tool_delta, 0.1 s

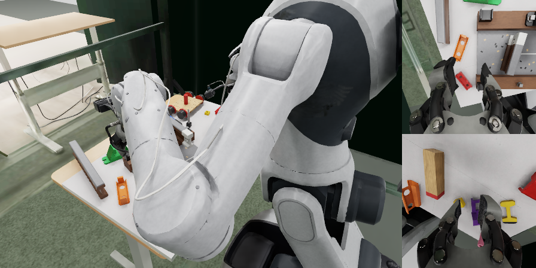R 126 643 997, -17 95 -26, 12 28 95, 30. L -214 482 591, -33 87 37, 75 0 66, 39. Camera 698, 0 60 80, 100 0 0

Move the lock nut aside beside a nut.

R477511492506493497501 L500500500500500500501
